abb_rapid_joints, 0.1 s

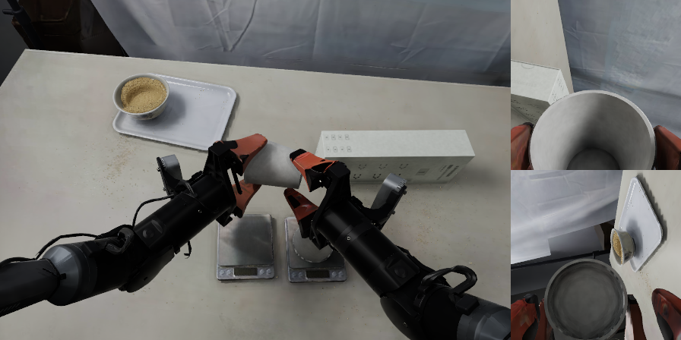R joints 41 90 -28 1 -47 98, 312 -29 196, 75 63 -19, -22 -3 -97, 84. L joints -41 92 -29 -1 -48 -98, 330 39 199, 78 -60 -16, 20 -1 98, 77. Camera 61 7 642, 50 6 -86, 12 -99 0
T_ROB_R: MoveAbsJ [41.1,90.2,-27.9,1.1,-46.8,98.1], vmax, fine, tool0;
T_ROB_R: g_MoveTo 83.8;
T_ROB_L: MoveAbsJ [-40.7,91.7,-29.4,-0.7,-48.0,-98.1], vmax, fine, tool0;
T_ROB_L: g_MoveTo 76.9;

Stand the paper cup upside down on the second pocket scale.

T_ROB_R: MoveAbsJ [40.9,91.5,-30.0,0.8,-47.2,98.4], vmax, fine, tool0;
T_ROB_L: g_MoveTo 74.9;
